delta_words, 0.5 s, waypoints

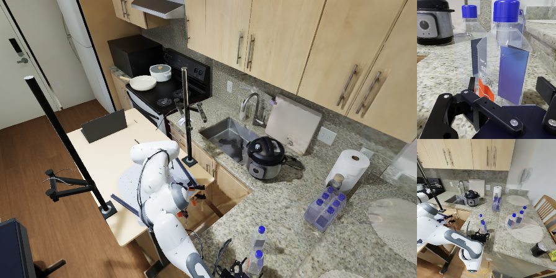R 217 1112 357, 69 9 72, 72 1 -69, 88. Camera 1353, 0 66 75, 100 0 0

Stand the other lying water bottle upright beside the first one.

R left 39 up 93 near 35 tipaway 1 tipright 1 close 1
